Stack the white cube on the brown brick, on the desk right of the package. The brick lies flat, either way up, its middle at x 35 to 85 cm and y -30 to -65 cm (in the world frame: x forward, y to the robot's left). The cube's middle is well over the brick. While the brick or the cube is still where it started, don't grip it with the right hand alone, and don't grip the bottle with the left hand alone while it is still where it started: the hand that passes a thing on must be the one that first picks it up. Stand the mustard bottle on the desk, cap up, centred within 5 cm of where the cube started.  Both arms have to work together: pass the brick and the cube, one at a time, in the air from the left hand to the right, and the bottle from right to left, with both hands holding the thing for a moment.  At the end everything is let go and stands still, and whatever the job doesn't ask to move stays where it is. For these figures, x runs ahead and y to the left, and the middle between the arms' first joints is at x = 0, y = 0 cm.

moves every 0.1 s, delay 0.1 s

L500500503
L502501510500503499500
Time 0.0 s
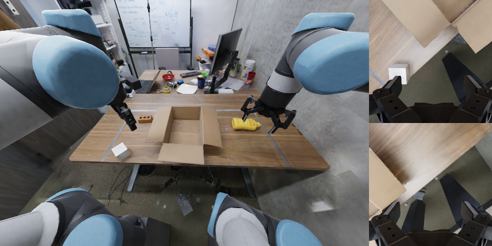C546 R569583324498600498574500433085 L446580327500600501571501430085

L503503522499506498500
L505507537498509497500
L505512553498513496500
L503519569498516494500
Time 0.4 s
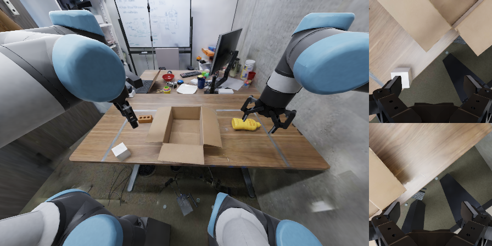C546 R569583324498600498574500433085 L447580332501600501568500427085

L499527584498519493500
L493537596499522492500
L484547605500524491500
L474559610501525490500
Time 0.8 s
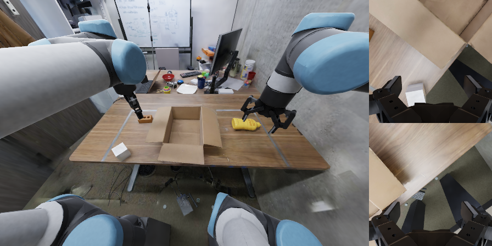C546 R569583324498600498574500433085 L447586350506600499556495417085

L477549584501519492500
L469558584502520492500
L461566582503520491500
L452577585505522491500
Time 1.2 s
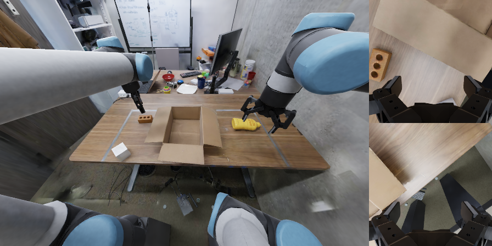C546 R569583324498600498574500433085 L442599374513599498539493408085

L460564566504517493500
L454569563505517493500
L451572557505516493500
L448576553506516493500
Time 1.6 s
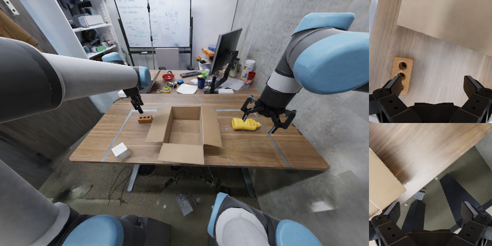C546 R569583324498600498574500433085 L431615392519598499524494403085

L448575547506515493500
L454566537505513494500
L465551526504510496500
L477534516503506497500
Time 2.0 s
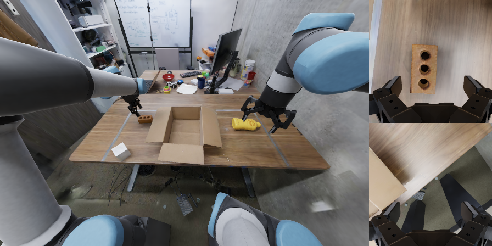C546 R569583324498600498574500433085 L420632404524597501511498401085

L486520508502504499500
L493511504
L496506501
L498503500
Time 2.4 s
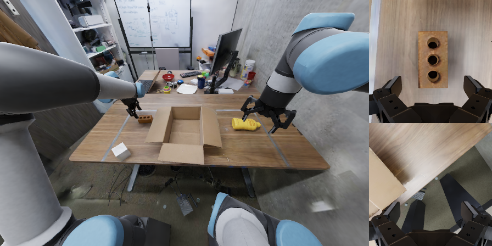C546 R569583324498600498574500433085 L415638407525597502507500400085

L498502500
L499502500
hold
hold
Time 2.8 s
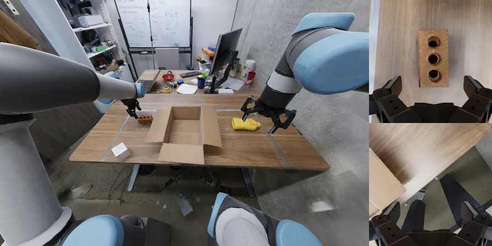C546 R569583324498600498574500433085 L415639407525597502506500400085

hold
hold
hold
L502505499500499499483
L504511499500499499483
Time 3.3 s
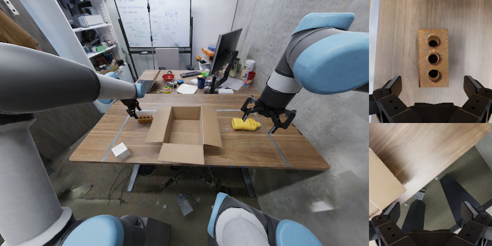C546 R569583324498600498574500433085 L415639407525597502506500400085

L506516498499499500483
L505516498
L506519498
L507520498
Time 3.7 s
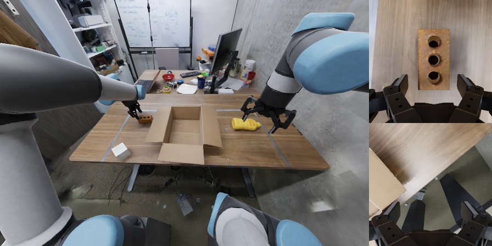C546 R569583324498600498574500433085 L416641407526597502507500400068

L507523499
L507524499
L507524499
L506521499500500500490
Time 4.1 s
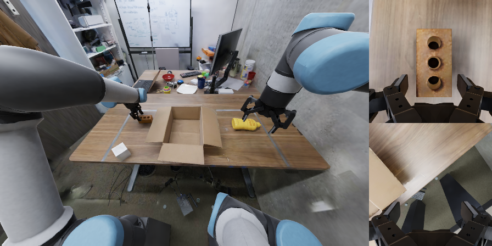C546 R569583324498600498574500433085 L417646407526597502507500400068

L506517498500501500490
L504512498500501500490
L504508498
L503505498
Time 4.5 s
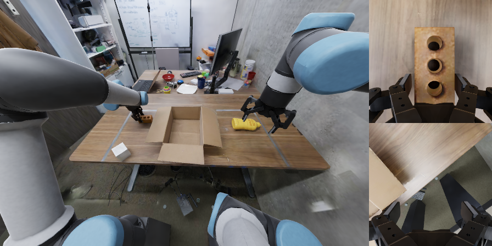C546 R569583324498600498574500433085 L418650407526597502507500400058

L503504498
L502503499500500500460
L502501499500500500460
L501500500500500500460
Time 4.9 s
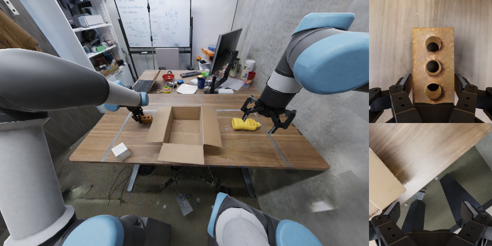C546 R569583324498600498574500433085 L418651407526597502507500400058

hold
L500499500500500500460
L500499500500500500460
L499499500500500500460
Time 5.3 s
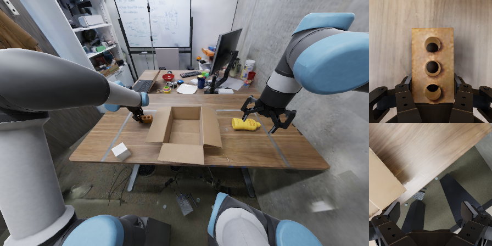C546 R569583324498600498574500433085 L419651406526597502507500400048

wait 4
L499493500
L499487500
L499482500
L499477501
L499475501
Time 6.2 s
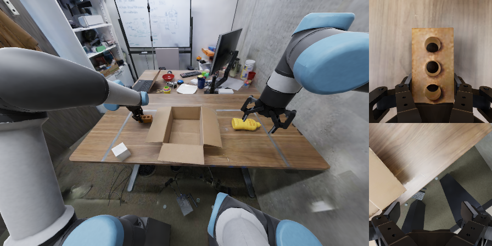C546 R569583324498600498574500433085 L419650406526597501506499400048

L499473502
L499478502
L499477502
L499477502
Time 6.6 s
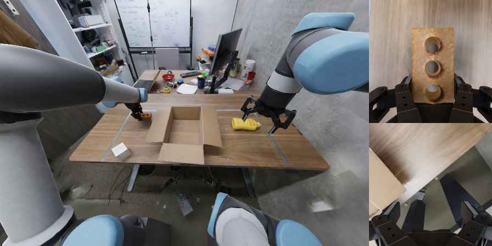C546 R569583324498600498574500433085 L419644406526597501506499400048

L499475502
L499474502
L499473502
L499472502
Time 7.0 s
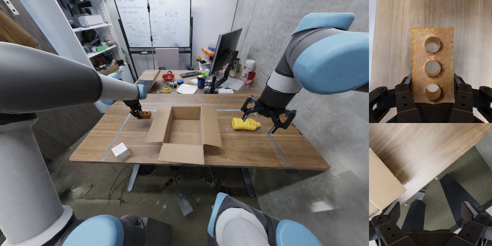C546 R569583324498600498574500433085 L419639406526597501506499400048

L499477502
L499477502
L499476502
L499475502
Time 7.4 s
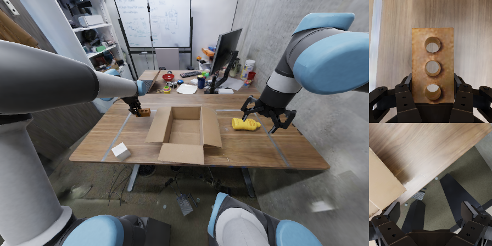C546 R569583324498600498574500433085 L419634406526597501506499400048

L499473502
L499473502
L499472502
L499477502
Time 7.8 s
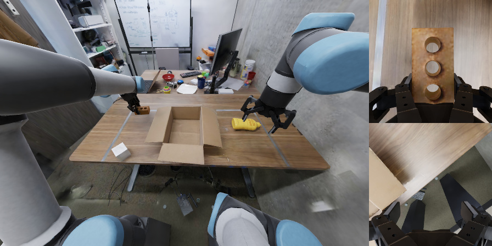C546 R569583324498600498574500433085 L419629406526597501506499400048

L499483502
L499489501
L499493501
L499495501
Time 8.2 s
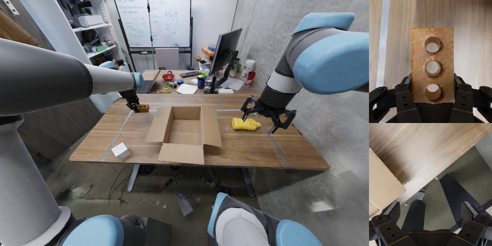C546 R569583324498600498574500433085 L419625406526597501506499400048

L499496502
L499497501
L500499501
hold
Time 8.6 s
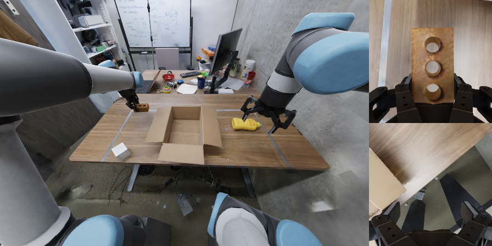C546 R569583324498600498574500433085 L418624406526597502507500400048

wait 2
L508497500
L528484498501498499490
L558466494502496498490
L593446485503494496490
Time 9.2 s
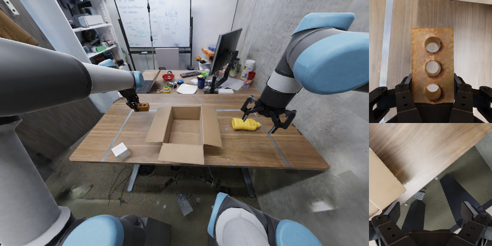C546 R569583324498600498574500433085 L420622407526597502507501400048

L624428473503492494490
L605440475503494495490
L619432461503493493490
L587451468502495495490
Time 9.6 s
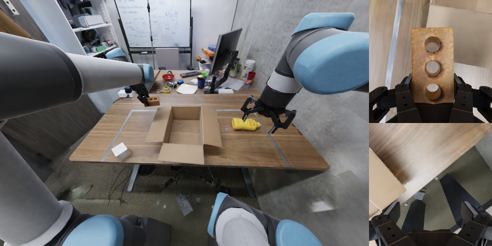C546 R569583324498600498574500433085 L444607402529595507513503401048

L601442454501495492490
L610436439501494490490
L590449447500495492490
L593446436499495490490
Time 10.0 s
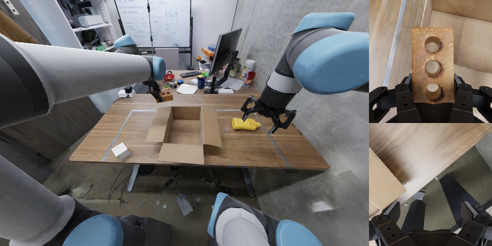C546 R569583324498600498574500433085 L469593393534593510518504402048

L587449432498495490490
L579453432498496490490
L563463442498497492490
L542476458498498494490
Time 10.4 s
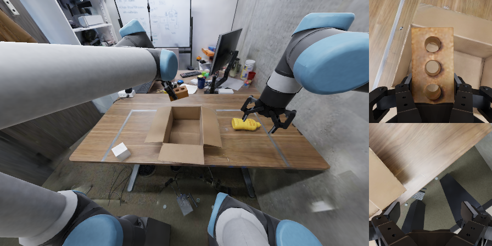C546 R569583324498600498574500433085 L489580378541590511523502403048

L525487474499499497490
L513494486
L507499492
L504501496
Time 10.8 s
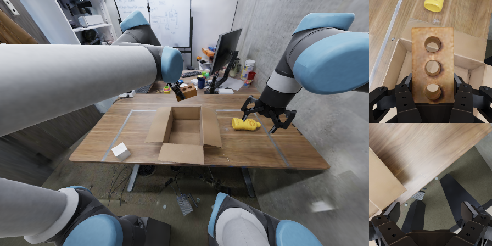C546 R569583324498600498574500433085 L497575370545589511524500403048

L502502497
L501502498
L501502499
hold
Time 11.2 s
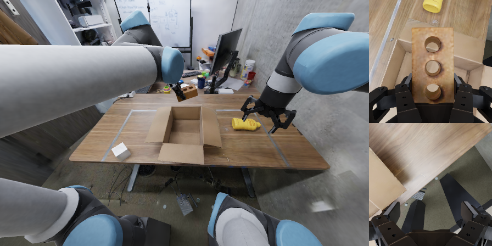C546 R569583324498600498574500433085 L498575369545589511524500403048

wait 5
R498498503500501501500
R492493511500503502500
R484486523500507505500
R472477538500511508500
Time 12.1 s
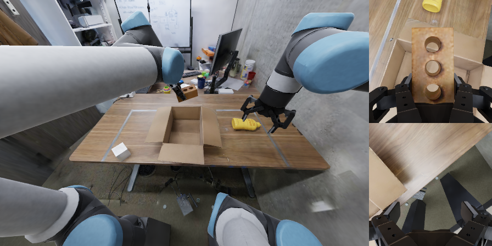C546 R568583325497600497573500432085 L498575369544589511524500403048

R460470552500515512500
R447464564499519515500
R435460573497522517500
R424458578494525519500
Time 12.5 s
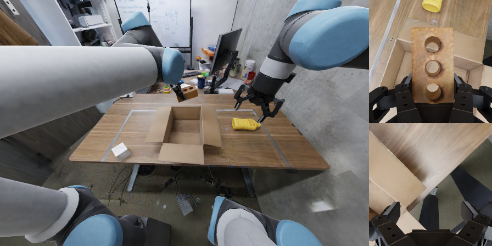C546 R560576336488599498565506424085 L498575369544589511524500403048

R415459580491526520500
R408462578488526520500
R406466573486525519500
R407471565485523517500
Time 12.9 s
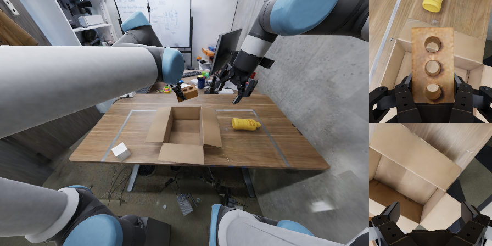C546 R541567355472596496546510412085 L498575369544589511524500403048

R414476555486520514500
R426481544487516511500
R444487531490512508500
R463492520493507505500
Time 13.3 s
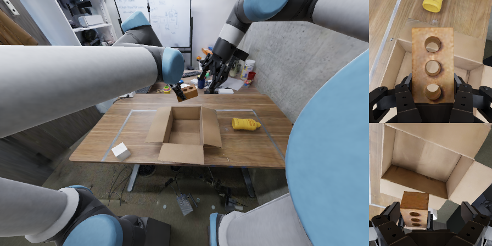C546 R520561369459591491529504404085 L498575369544589511524500403048

R478495512496504503500
R488497506498502502500
R494498504
R497499502
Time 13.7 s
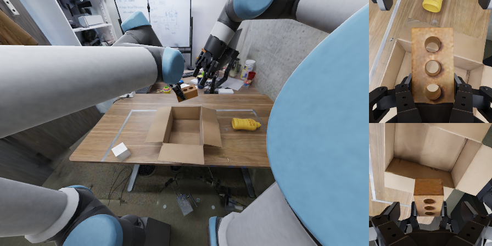C546 R514559372455589489524500403085 L498575369544589511524500403048

R498499502
hold
hold
hold
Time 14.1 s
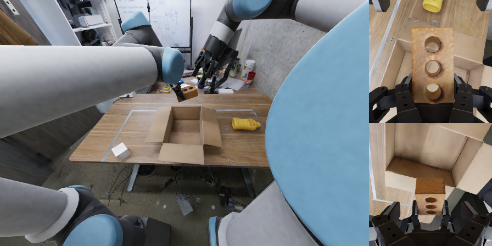C546 R513559373455588489524500403085 L498575369544589511524500403048

hold
hold
R498506499500500500485
R496511498500500500485
R494516498500500500485
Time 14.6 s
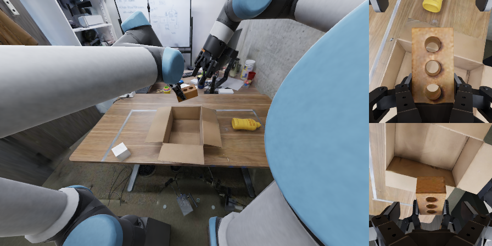C546 R513559373455588489524500403085 L498575369544589511524500403048

R493518497
R491519497500500501491
R490520496
R490521496
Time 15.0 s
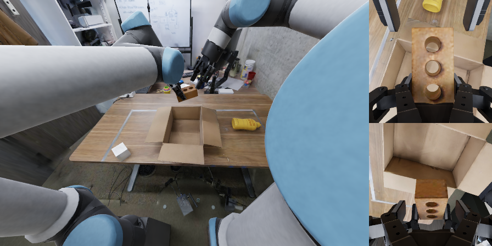C546 R511564372454588489524500403070 L498575369544589511524500403048

R489521496
R489521496
R490520496
R492516497500500500489
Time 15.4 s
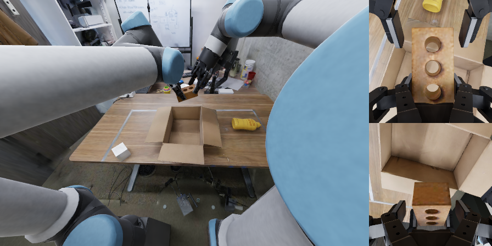C546 R509569372454588489524500403070 L498575369544589511524500403048

R493513497500500500489
R495508498500500500489
R497505498
R499503498500500500494
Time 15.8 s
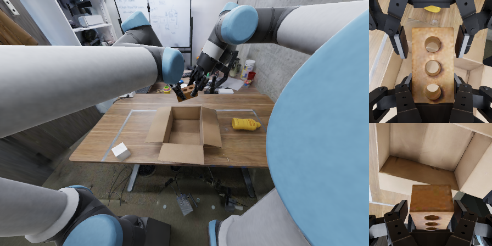C546 R507572371454588489524500403061 L498575369544589511524500403048

R500502499
R500502499
hold
R500501499500500500460
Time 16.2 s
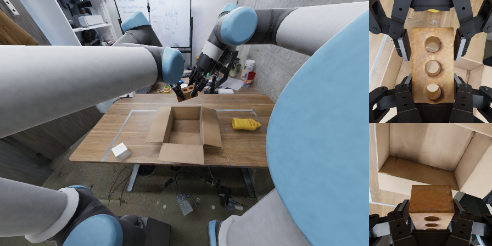C546 R507572371454588489524500403059 L498575369544589511524500403048

R500501499500500500460
R500500499500500500460
hold
R500499500500500500460
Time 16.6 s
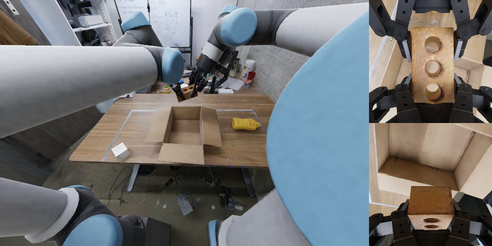C546 R507573371454588488524500403049 L498575369544589511524500403048

R500499500500500500460
R500499500500500500460
R500499500500500500460
hold
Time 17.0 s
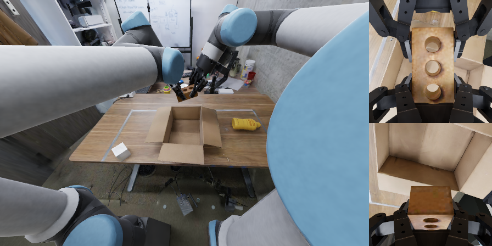C546 R507573371454588488524500403047 L498575369544589511524500403048

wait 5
L500500500500500500537
L499500500500500500537
L499500500500500500537
L499499500500500500537
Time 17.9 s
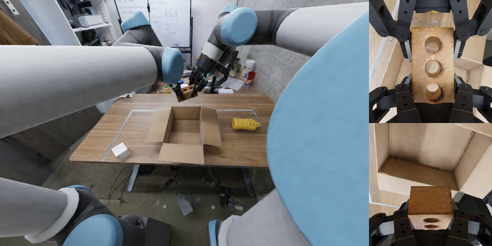C546 R507573371454588488524500403047 L498575369545589511524500403051

L498497500500500500530
L497495500500500500515
L495491499
L494488499
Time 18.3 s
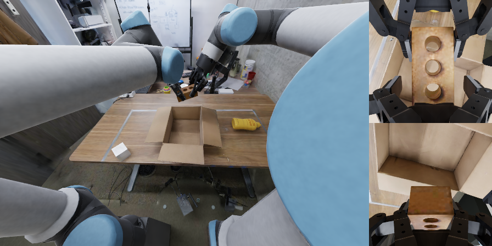C546 R507573371454588488524500403047 L498575369544589511524500403085

L493486498
L493485498
L493485498
L493486499
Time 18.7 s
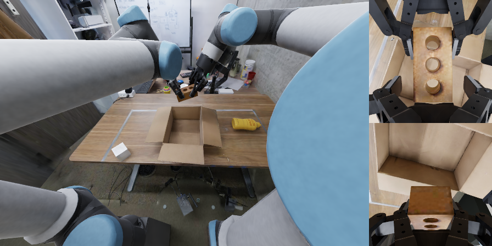C546 R507573371454588488524500403047 L496572369544589511524500403085

L494487499
L494488499
L495489499
L495490499
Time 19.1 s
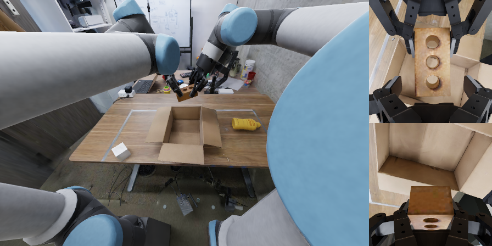C546 R507573371454588489524500403047 L495569368544589511524500403085

L496490499
L496491499
L496492499
L497493499
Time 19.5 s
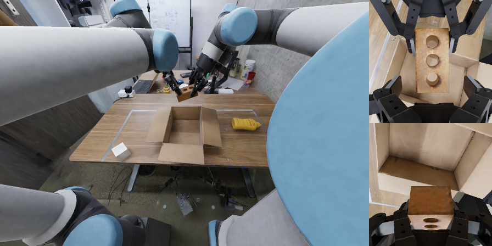C546 R507573371454588489524500403047 L494567368544589511524500403085

L497493500
L497494500
L497494500
L497494500
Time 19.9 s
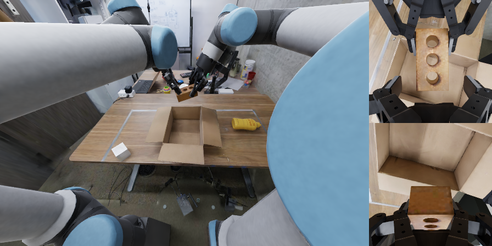C546 R507573371454588489524500403047 L493566368544589511524500403085

L498494499
L498494499
L498495499
L498495500
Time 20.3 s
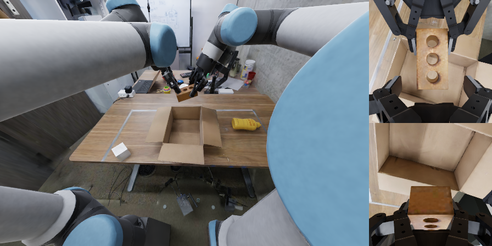C546 R507573371454588489524500403047 L493565368544589511524500403085

L498495500
L497495500
L497495500
L498495500
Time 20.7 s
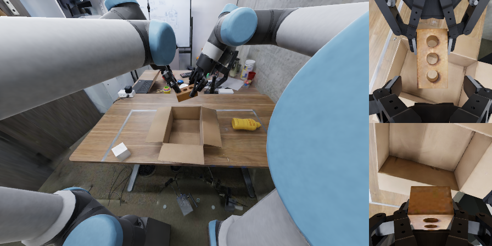C546 R507573371454588489524500403047 L492564368544589511524500403085

L499496500
L499497500
L499498500
L499498500
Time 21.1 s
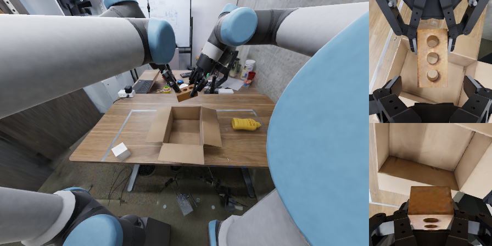C546 R507573371454588489524500403047 L492564368544589511524500403085

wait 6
R505503508
R521510528500502501490
R547522558499504502490
R581539591498506503490
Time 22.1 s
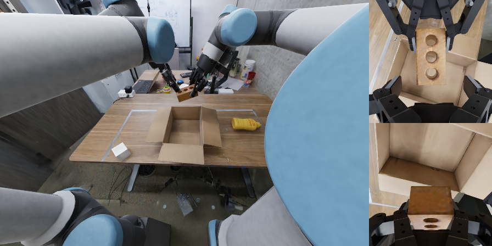C546 R508574373454588488524500403047 L492563368545589511524500403085

R574535580498506503490
R604551598498507504490
R582540573498506504490
R616559587498507505490
